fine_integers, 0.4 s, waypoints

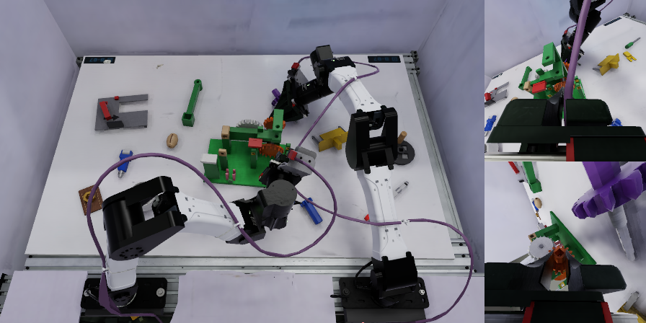R 478 -69 73, -5 84 -55, -7 -55 -83, 21. L 300 -69 164, 98 -20 -8, -21 -92 -34, 0. Camera -155 3 955, 48 2 -88, 0 -100 -2
47809,-6851,7280,-21512,467,959,2107,29951,-6895,16427,-21562,5986,-20610,0

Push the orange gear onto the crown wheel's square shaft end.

47813,-6668,8089,-21433,326,825,0,31643,-5991,12596,-21565,4935,-21157,0
